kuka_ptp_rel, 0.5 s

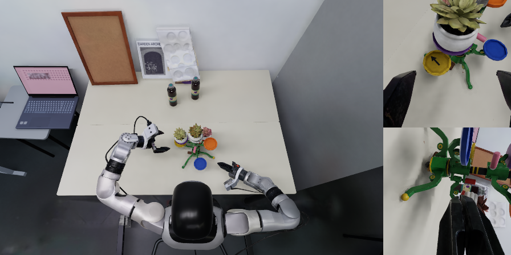R joints -17 -87 40 -14 -36 -29 -22, 252 -117 113, 49 82 -31, 12 28 95, 1. L joints -81 84 -57 5 -71 37 -60, 321 139 220, 27 -80 -53, -91 -40 14, 81. Camera -9 14 1030, 44 1 -90, 3 -100 1

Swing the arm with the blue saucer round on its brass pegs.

R: PTP_REL {A1 0.04, A2 -0.20, A3 -0.22, A4 -0.17, A5 -0.06, A6 0.08, A7 0.16}
R: GRIP(16.3)
L: GRIP(81.9)
